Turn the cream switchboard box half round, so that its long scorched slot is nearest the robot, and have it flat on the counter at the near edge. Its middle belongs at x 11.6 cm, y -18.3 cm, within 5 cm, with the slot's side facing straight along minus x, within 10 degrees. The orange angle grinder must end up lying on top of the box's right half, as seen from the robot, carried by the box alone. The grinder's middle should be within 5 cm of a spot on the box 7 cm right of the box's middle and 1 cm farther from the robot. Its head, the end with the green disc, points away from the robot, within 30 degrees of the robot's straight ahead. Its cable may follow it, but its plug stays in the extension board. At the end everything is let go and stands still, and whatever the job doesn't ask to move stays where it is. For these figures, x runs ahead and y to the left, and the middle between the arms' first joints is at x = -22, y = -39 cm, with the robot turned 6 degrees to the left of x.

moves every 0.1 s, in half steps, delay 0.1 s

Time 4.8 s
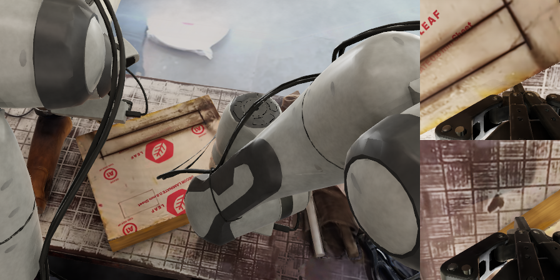C556 R506730365487599504403486520000e553578302 L445732413500600497401500513000e451584333

R553502544 L491482406
R540502557 L495484402
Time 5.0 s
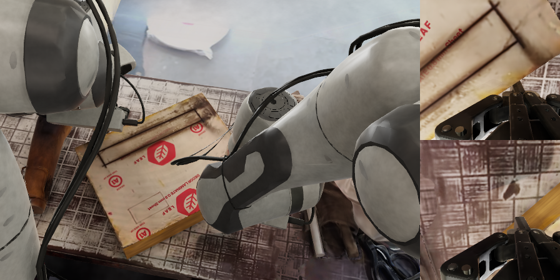C556 R513731369486599505403485520000e556578303 L444732406500600497401500512000e450581329

R529502568 L496484398
R518502557 L498486416
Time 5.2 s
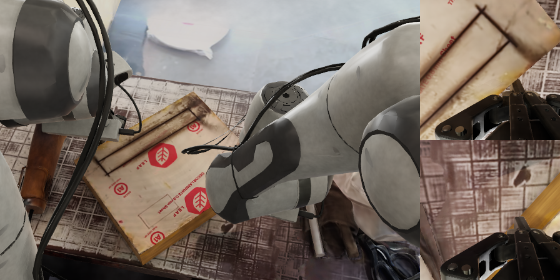C556 R517731373486599505403485521000e557579305 L443732401500600497401500512000e449580326

R515504569496494500500 L503486410
R512506577494494498500 L509486405506504500500
